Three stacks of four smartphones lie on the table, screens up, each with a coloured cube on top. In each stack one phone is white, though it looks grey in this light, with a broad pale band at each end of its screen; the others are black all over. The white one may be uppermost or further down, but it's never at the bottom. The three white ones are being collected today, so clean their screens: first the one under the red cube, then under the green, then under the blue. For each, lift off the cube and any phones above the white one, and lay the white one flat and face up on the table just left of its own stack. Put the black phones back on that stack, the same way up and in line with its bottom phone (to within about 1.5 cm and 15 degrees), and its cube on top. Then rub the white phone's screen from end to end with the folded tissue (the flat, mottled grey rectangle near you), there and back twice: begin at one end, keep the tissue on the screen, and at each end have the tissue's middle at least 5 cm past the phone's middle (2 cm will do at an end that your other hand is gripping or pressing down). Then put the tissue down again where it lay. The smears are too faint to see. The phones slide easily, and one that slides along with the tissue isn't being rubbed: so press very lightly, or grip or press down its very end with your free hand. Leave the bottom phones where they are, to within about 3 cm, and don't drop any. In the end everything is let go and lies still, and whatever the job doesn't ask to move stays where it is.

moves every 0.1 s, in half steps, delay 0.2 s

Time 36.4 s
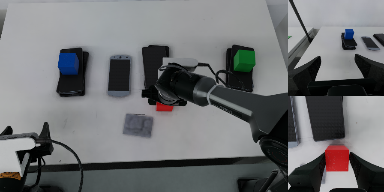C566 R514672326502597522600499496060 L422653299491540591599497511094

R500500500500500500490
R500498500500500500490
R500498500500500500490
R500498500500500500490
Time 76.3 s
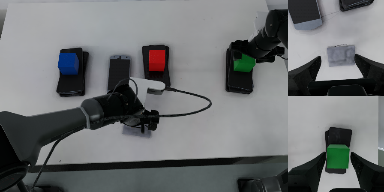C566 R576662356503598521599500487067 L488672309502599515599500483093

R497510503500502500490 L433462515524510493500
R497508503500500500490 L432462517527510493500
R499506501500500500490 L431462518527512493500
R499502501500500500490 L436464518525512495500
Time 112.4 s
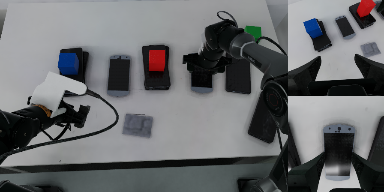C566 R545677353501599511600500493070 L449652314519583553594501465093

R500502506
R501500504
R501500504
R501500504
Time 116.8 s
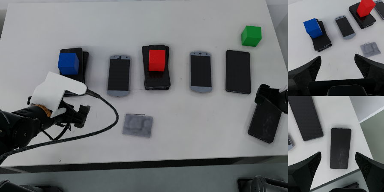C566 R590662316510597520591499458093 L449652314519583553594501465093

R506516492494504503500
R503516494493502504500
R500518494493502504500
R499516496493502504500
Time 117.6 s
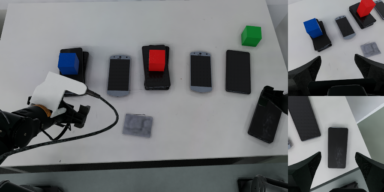C566 R592662315510597520590499456093 L449652314519583553594501465093

R499508499
hold
hold
hold
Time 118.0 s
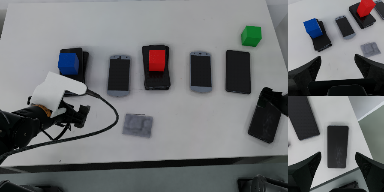C566 R591663314510598518590499456093 L449652314519583553594501465093

hold
hold
hold
hold
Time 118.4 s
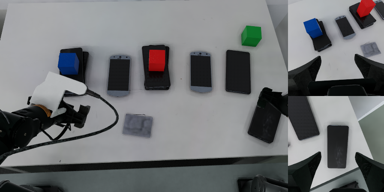C566 R591664314510598518590499456093 L449652314519583553594501465093

hold
R501518507496500504500
R504534513493502504500
R506540514491502506500
R506534511
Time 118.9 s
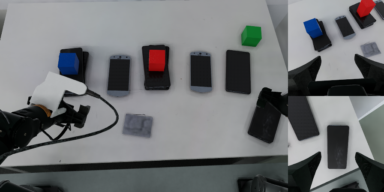C566 R591665314509598516589500455093 L449652314519583553594501465093

R504528507
R503522503499500501500
R503520500
R503518497
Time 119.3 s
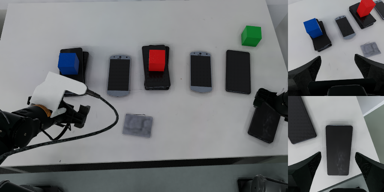C566 R592671316507599513589500455093 L449652314519583553594501465093

R501512499
R501512499
R501514499
R501512496
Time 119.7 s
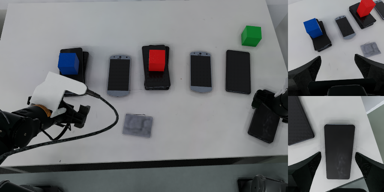C566 R592674316506599513589500454093 L449652314519583553594501465093

R501506496
R503502497
R503500497497500500495
R503498497497500500495
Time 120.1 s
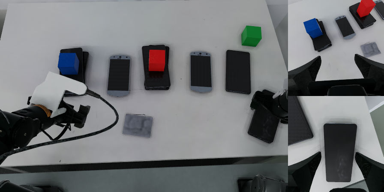C566 R592676316506599513589500455093 L449652314519583553594501465093

R503498497499500499490
R503496497500500500490
R503496497500500500490
R501496499499500499490
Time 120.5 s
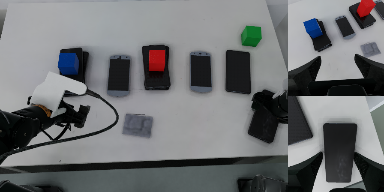C566 R592677316506599512589500454083 L449652314519583553594501465093

R499498499500498500490
R500496500500498500490
R500498500500498500495
R499498501500498500495
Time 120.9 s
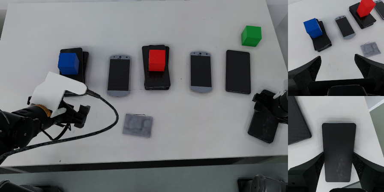C566 R592677316506599512589500454073 L449652314519583553594501465093

R499498501500500500495
R499498501500500500505
hold
hold
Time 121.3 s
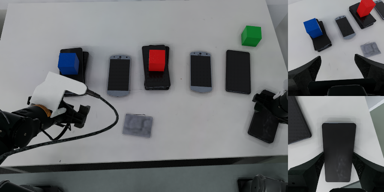C566 R592677315506599511589500455073 L449652314519583553594501465093

hold
R497480511501498499500
R494460520501494499500
R484460544503490500500
R473470563501484501500
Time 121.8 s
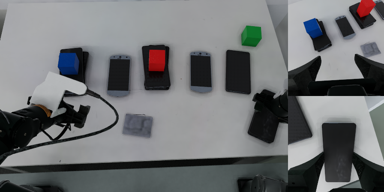C566 R592675316506599511589500455073 L449652314519583553594501465093

R468482571500484500500
R466492573499484501500
R464494575499484501500
R466496576499484501500
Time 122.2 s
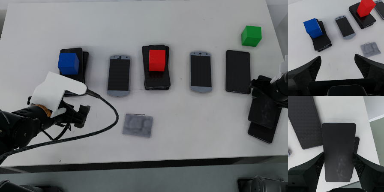C566 R588670326506599513593500463073 L449652314519583553594501465093

R464494578500484500500
R464490578500482500500
R466488576501482501500
R468494571501484501500
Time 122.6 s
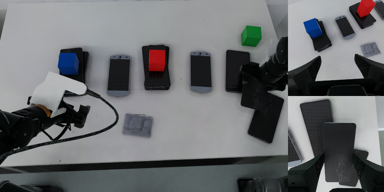C566 R583669339504599512596499472073 L449652314519583553594501465093

R471500562501486501500
R474504551501486501500
R479502541503488500500
R484496532504490501500
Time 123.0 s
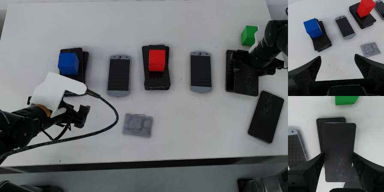C566 R579671350503599511598499480073 L449652314519583553594501465093

R490498521504496501500
R494500511
R496502507
R496504507506500500500
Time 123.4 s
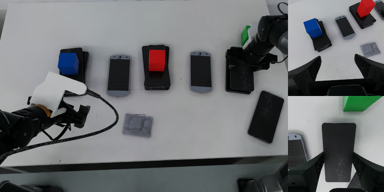C566 R577673354502599510599499485073 L449652314519583553594501465093

R496504507507500501500
R496506507507500501500
R497502506507500501500
R497498506506500500500
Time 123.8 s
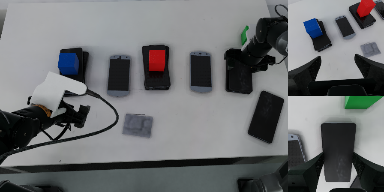C566 R577676355502599510599499485073 L449652314519583553594501465093

R497496503
R499494501
R499494501
R497494500
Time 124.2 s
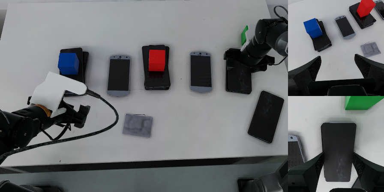C566 R577676355502599511599500485073 L449652314519583553594501465093

R499494501
R497494500
R499494501
R499494501
R500494503
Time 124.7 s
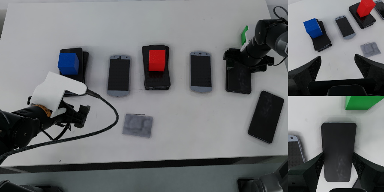C566 R576676355502599511599500485073 L449652314519583553594501465093

R500494503
R500494503
R500496503
hold
hold
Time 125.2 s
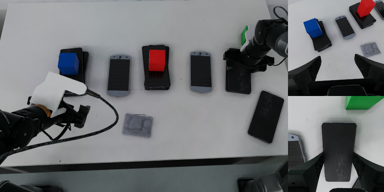C566 R576676355502599512599500485073 L449652314519583553594501465093

R501500501503500500514
R501498501503500500514
R500500500500500500509
R501506496
